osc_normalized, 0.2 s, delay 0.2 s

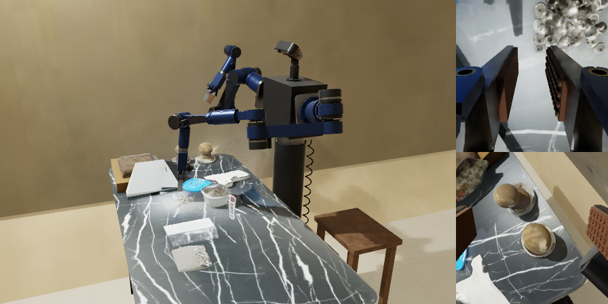R 233 -503 325, 55 1 -83, -51 -78 -35, 74. L 523 8 56, 12 -1 -99, 23 97 2, 20. Camera 894 1678 847, -32 -88 -34, -94 34 0

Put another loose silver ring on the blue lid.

[0.000, 0.000, 0.000, 0.000, 0.000, 0.000, -0.98, 0.019, 0.019, -0.064, -0.009, -0.012, 0.020, 0.44]
